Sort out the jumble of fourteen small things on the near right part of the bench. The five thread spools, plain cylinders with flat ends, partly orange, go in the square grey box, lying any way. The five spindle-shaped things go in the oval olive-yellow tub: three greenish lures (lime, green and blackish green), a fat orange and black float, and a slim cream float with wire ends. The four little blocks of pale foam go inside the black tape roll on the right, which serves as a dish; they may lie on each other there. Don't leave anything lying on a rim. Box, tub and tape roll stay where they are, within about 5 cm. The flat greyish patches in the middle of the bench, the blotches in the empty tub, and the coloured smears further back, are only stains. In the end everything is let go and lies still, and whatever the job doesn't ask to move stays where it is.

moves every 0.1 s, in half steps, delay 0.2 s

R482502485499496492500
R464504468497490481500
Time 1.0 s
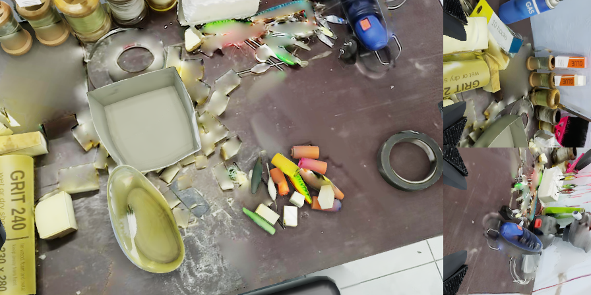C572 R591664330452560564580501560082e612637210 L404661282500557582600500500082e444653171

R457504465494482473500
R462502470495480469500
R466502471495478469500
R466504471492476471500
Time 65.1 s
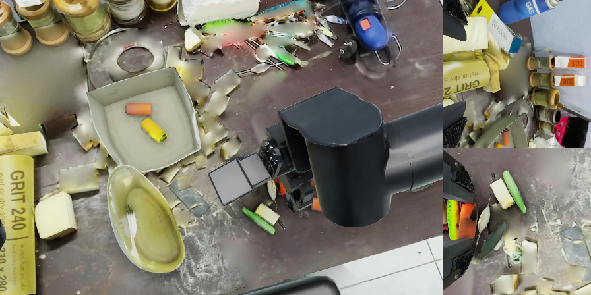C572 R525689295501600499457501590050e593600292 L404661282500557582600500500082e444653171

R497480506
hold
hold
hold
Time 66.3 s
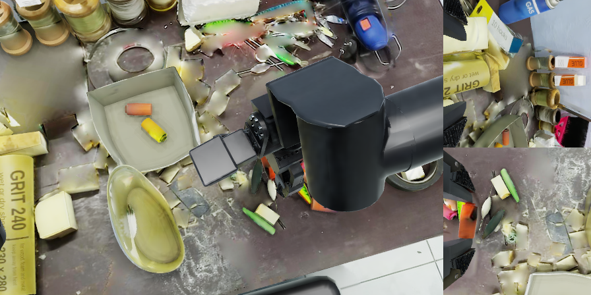C572 R515678301499600501457499590050e587595296 L404661282500557582600500500082e444653171

R444486540505502505490
R440486540505502505490
R439488542505500507490
R441490542505500507490
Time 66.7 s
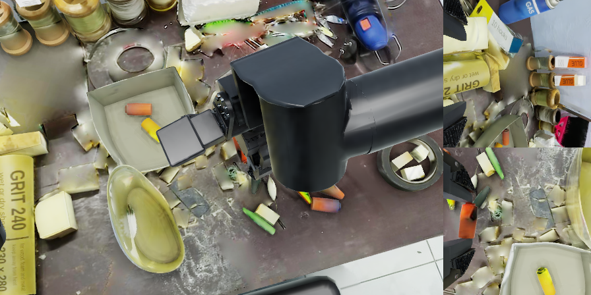C572 R504676308495600504457495590050e579595298 L404661282500557582600500500082e444653171

R442490540505502507490
R440490540505502507490
R440492540505500507490e457488506
R442494540505500505490e457486506
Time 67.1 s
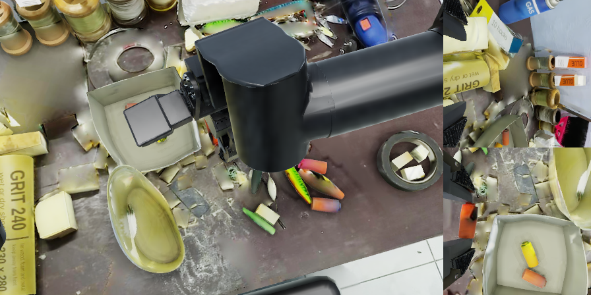C572 R492675315491599507457490590050e570595300 L404661282500557582600500500082e444653171

R443494544505500505490
R443500542505502505490
R452518537505502505490
R455534532505500507490
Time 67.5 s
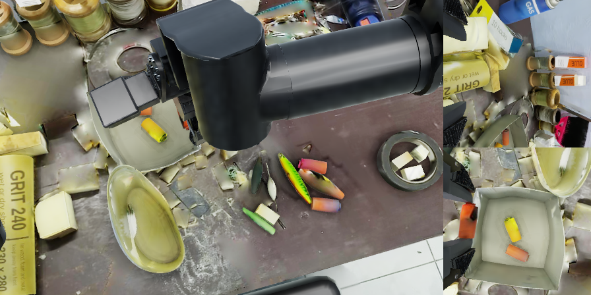C572 R480674322487599510458486589050e562595300 L404661282500557582600500500082e444653171

R473548520
R486550512
R493544507
R495534505
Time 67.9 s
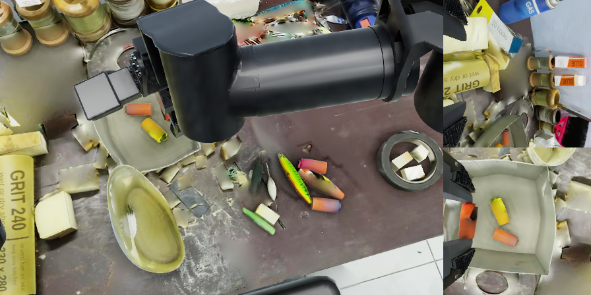C572 R473683326484598512458483589050e557599299 L404661282500557582600500500082e444653171

R497528504502500500490
R500524502
R500522500
R500514502
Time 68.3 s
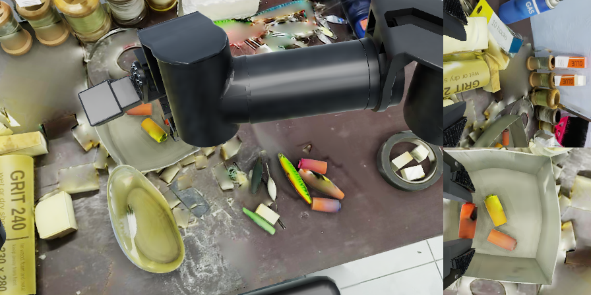C572 R473688327484598512458482589050e555602298 L404661282500557582600500500082e444653171

R500512502
R499510504
R500512502
R500512502
